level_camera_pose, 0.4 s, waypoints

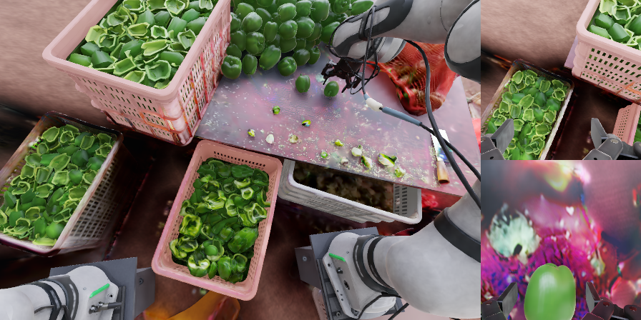R 436 670 610, 0 100 0, 89 0 -45, 82. L -477 303 206, -7 88 48, 99 1 13, 89. Camera 702, 6 93 37, 100 -6 0
R609667403500600500589500455082 L381576301493588548599501513089

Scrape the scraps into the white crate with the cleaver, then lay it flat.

R611654401501600499589499455081
